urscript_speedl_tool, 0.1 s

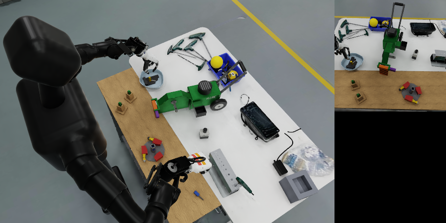R 120 1128 393, -17 90 39, 91 -2 42, 29, tips -41 127 185, -43 177 203, -47 126 145, -65 132 133, -87 137 128. L -94 1194 955, 7 90 -43, 71 26 65, 30, tips 36 106 196, 39 171 208, 41 119 149, 61 124 139, 84 127 136. Camera 1270, 0 86 50, 100 0 0

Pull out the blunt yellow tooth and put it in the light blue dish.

speedl(in_tool([0.030, -0.048, 0.050, 0.04, 0.17, 0.06]), a=5) # right
rq_move(159) # right
set_thumb([0.000, 0.000, 0.000]) # right
set_index([0.000, 0.000, 0.000]) # right
set_middle([0.000, 0.000, 0.000]) # right
set_ring([0.000, 0.000, 0.000]) # right
set_little([0.000, 0.000, 0.000]) # right
speedl(in_tool([-0.008, -0.010, 0.019, 0.04, -0.02, 0.01]), a=5) # left
rq_move(163) # left
set_thumb([0.000, 0.000, 0.000]) # left
set_index([0.000, 0.000, 0.000]) # left
set_middle([0.000, 0.000, 0.000]) # left
set_ring([0.000, 0.000, 0.000]) # left
set_little([0.000, 0.000, 0.000]) # left
